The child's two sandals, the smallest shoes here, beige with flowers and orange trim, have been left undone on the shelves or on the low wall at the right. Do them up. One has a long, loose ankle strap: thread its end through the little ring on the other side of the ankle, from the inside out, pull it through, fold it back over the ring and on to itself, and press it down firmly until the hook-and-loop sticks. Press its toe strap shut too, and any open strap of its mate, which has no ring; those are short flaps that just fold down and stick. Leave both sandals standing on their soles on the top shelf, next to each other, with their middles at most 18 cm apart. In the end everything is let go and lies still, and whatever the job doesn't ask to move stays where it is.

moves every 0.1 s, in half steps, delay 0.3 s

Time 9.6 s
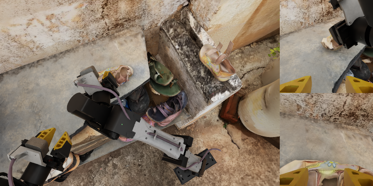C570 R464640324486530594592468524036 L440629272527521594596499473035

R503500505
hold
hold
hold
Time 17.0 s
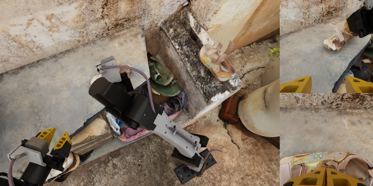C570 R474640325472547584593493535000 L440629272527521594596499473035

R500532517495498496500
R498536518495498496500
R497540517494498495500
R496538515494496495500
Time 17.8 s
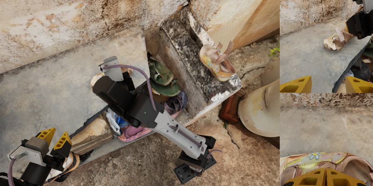C570 R475643327472546584594494535000 L440629272527521594596499473035

R492528510492496496500
R491528508494496495500
R491526508494496495500
R493526507494498495500
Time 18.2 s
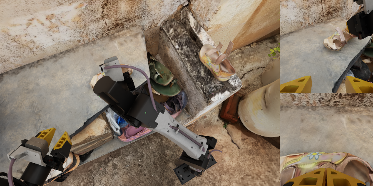C570 R475643327472546584594494535000 L440629272527521594596499473035

R492524506494498495500
R492524506495498493500
R492524506497498495500
R493502500
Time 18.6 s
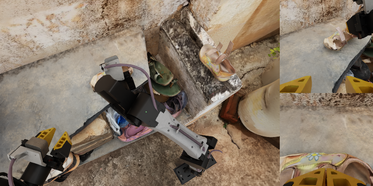C570 R475643328471547584593495536000 L440629272527521594596499473035

R492482496499500496500
R479468490506500501500
R465460485513502508500
R461462471518506509500
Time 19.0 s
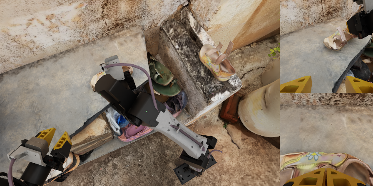C570 R475643328471549583593493536000 L440629272527521594596499473035

R455464463522508511500
R459470468522512511500
R466484472518516509500
R481494486510518508500
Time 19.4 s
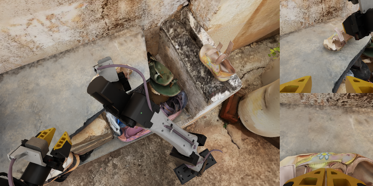C570 R469641325469547583592492538000 L440629272527521594596499473035

R489510498505518507500
R496516508502518506500
R500510507500516507500
R500512510499514506500
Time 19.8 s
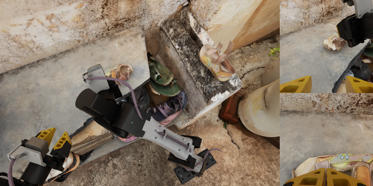C570 R463641321470541586593491536000 L440629272527521594596499473035

R496514512501514504500
R495518511499512503500
R495522511498510501500
R495524511497508499500
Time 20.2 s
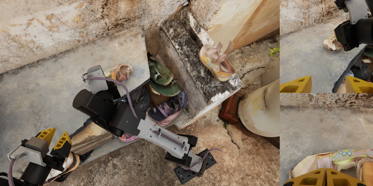C570 R463644322474543586594492533000 L440629272527521594596499473035

R497524509497508499500
R497520509498508501500
R497526509497508499500
R497526509496508498500
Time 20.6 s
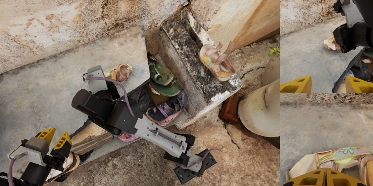C570 R462647323476544586595492531000 L440629272527521594596499473035

R497526509496508498500
R495522511497506499500
R495522511499506498500
R497526509498506497500
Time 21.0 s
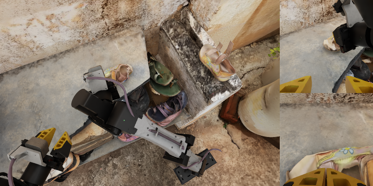C570 R462647323476544586595494529000 L440629272527521594596499473035

R497526509497506495500
R497526507497504495500
R496522508
R496526508497504495500
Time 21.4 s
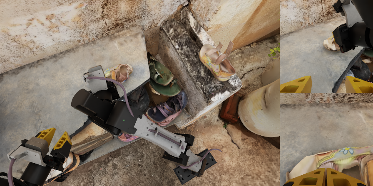C570 R462647323476544587596494529000 L440629272527521594596499473035

R496526508497504495500
R498508504501502497514 L484498480
R498492501503498498507 L467496459
R501488494506496498508 L458490442503500501495
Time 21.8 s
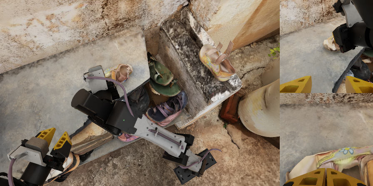C570 R462647323476544587596495529000 L440629272527521594596499473035

R503484486509492499500 L463474438510504508495
R513486477510492500513 L470466435514508510500
R516486467511490502510 L473464436515510511500
R518490466511490502514 L470464438517510515500
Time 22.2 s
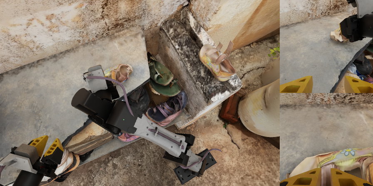C570 R462647323475543587595495530009 L432632266523525594597493479032

R517494464513488501510 L467462440521510520500
R511498473510492500505 L464462444525502526494
R513498479506496498500 L463462453531496535494
R510498486 L480464460528494530500
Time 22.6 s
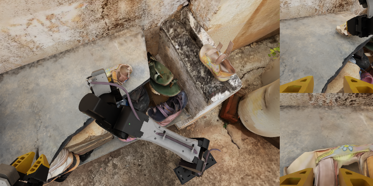C570 R464648321470538587594495534027 L425631254522525594597484482031

R506500491 L492468467522496519500
R504502495 L497472471518496509500
R502504496 L498476472517494508500
R502504496 L500478476515496504500
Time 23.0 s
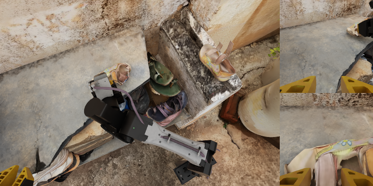C570 R464648319467536587593496537030 L417629247514519597599496486025

R502504496 L504480481512496504500
R502504496 L508478483513498505500
R501504494 L511480488511500502500
R500504500 L516482492511502502500
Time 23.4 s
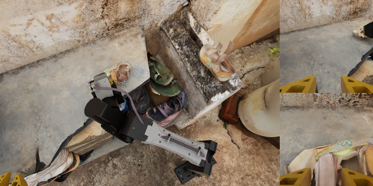C570 R464649319467535587593496537030 L413628242509515598600499491025

R497506507 L518482495508502502500
R497506509 L518484495508502502500
R496506508 L518482495508502502500
R497506507 L518482495508502502500
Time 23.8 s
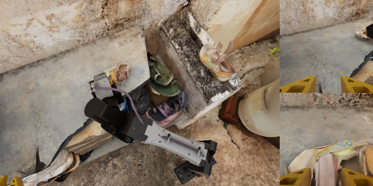C570 R464649319466535587593496537030 L412628241507514599600500493025

R497504507 L518484498507502503500
R497504507 L512490499
R497504507 L504496499
R499504506
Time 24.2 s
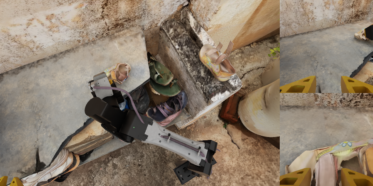C570 R464649319466535587592496538030 L413627241507512599600501493025

R499504506 L497502499
R499502506 L496502501
R501502504 L496502501
R502504503 L496502501
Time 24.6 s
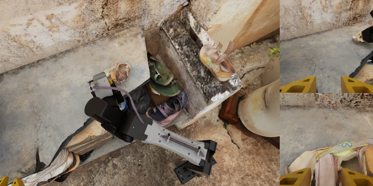C570 R464649320466536587592495538030 L415625241508510599600502492025

R502504503 L496502501
R501504502 L496502501
R501504502 L497502499
R501504502 L496502501
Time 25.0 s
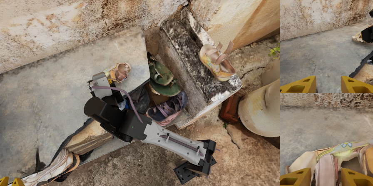C570 R463649320466535587592495538030 L415625241508510599600502492025

L496502501
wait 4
R501502502502502499492
R501502502500502500492
R501504502502502499484
R501506502500502500485
R501508502499500498486
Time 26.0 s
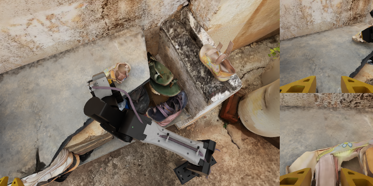C570 R463649320466535587592495538027 L414626241508510599600501492025

R501508502499500498487
R501508502499500498492
R501508502499500498492
R501508502499500498492
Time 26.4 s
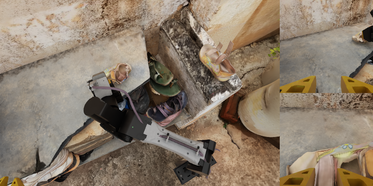C570 R463648320466535588593495537021 L414626241508510599600501492025

R501506502
R501508502
R501506502
R501506502
R501506502
R501506502
R501506502
R500494500
R497482499
R496466498
R495456496
R497458495502500506490
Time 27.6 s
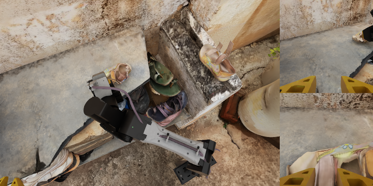C570 R463648320467535588593494537021 L414626241508510599600502492025

R499462496504500509490
R501462494505500511490
R503462493505500511490
R503462493503500512490
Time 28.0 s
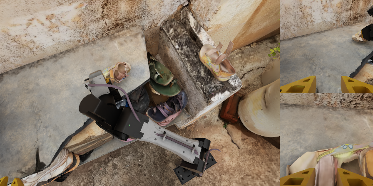C570 R462648321469538587592490537020 L414626241508510599600502492025

R503464493502500511490
R503464493502500511490
R504464492504500509490
R506468491504500509490
R505478494503500508490
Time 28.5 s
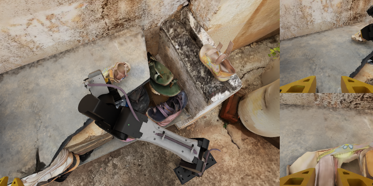C570 R462647321469538587592490537020 L414626241508510599600502492025

R507480495502500506490
R507482495502500506490
R507482495
R507484495
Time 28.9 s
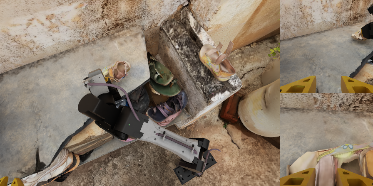C570 R462646321469537588593491537020 L414626241508510599600502492025

R507484495
R507484495
R505488497
R501494497
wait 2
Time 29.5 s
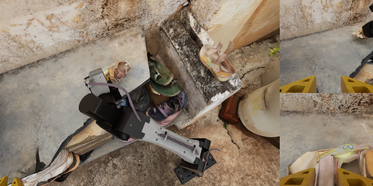C570 R463644321468536588593493536020 L414626241508510599600502492025

hold
hold
hold
R498504501
R498506501
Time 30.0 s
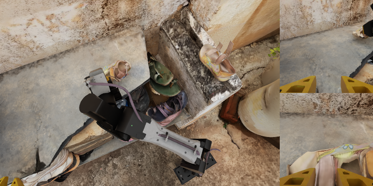C570 R463643320468535588593494536020 L414626241508510599600502492025

R500504500
R477500484500480500490
R455496466501460502490
R439500450500444500490
R431508438501432494490
R424514435500428493490
R419520432502424492490
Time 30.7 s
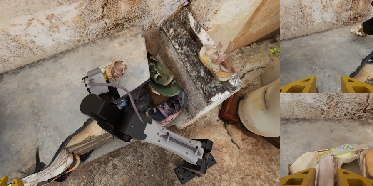C570 R460641320462532587591498541020 L414626241508510599600502492025

R418522430502424492490
R419522427502422492490
R419524427499422491490
R415524425499422491490
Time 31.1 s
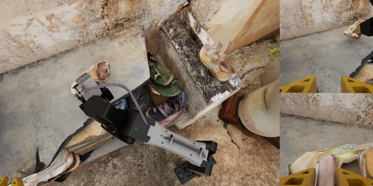C570 R449638311434529570573500569020 L414626241508510599600502492025

R411528430499422491490
R411542433498422489490
R412548434497422488490
R413548433496422491490
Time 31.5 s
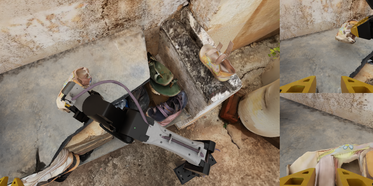C570 R439636300415529543545500589020 L414626241508510599600502492025

R417540431499426503490
R421536430499428513490
R448532448500448510490
R470528467498464504490
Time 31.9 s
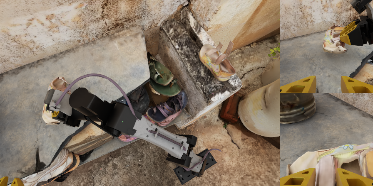C570 R426639290406532512513501599020 L414626241508510599600502492025

R488526482499478498490
R489526491499484498490
R488532496499488496490
R487534499499488496490
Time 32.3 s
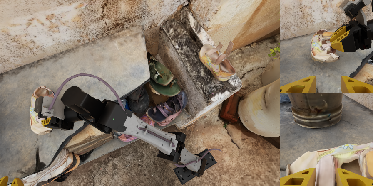C570 R420639284404526492493501600020 L414626241508510599600502492025

R488534501499492496490
R491528504499496496490
R496518505
R499510506
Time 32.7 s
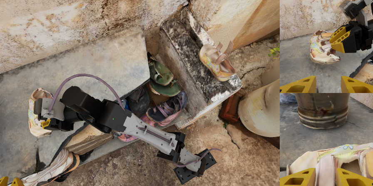C570 R419640282404526488488501599020 L414626241508510599600502492025

R498510504
R498508504
R498508501
R498506501
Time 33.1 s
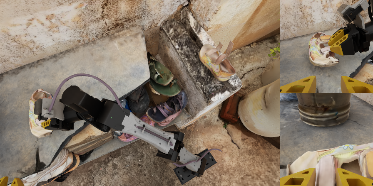C570 R418642283404526486486501599020 L414626241508510599600502492025

hold
hold
hold
R502504499499500498490
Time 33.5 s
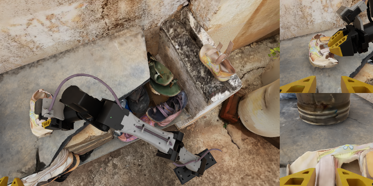C570 R418643283405527486486502599020 L414626241508510599600502492025

R500512500
R500514500499498496490
R506504498
R509494496503498501490
R508500497
R500500500
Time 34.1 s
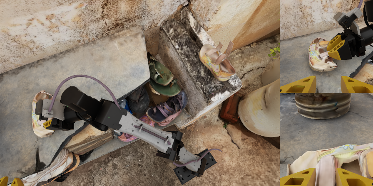C570 R417647283406530486486503599020 L414626241508510599600502492025

hold
hold
hold
R500498500500500500514
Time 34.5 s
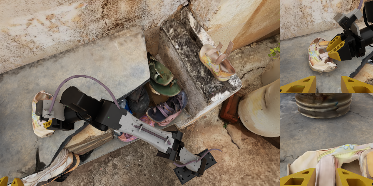C570 R417648283406530485485501599020 L414626241508510599600502492025

R500498500500500500513
R500498500500500500509
hold
hold
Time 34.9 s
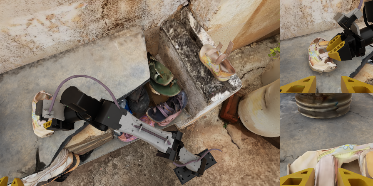C570 R417648283406530485485501599027 L414626241508510599600502492025

hold
hold
hold
hold
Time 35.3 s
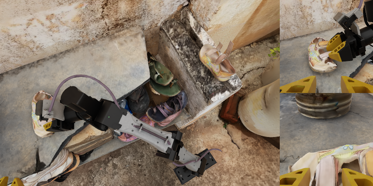C570 R417647283406530485485501599031 L414626241508510599600502492025

hold
R513492501
R527484504
R546474507500502500500
R563462508500506500500
R605432516504518502507
R639404519505528504507
R666394523508542504509
R678404526507550503506
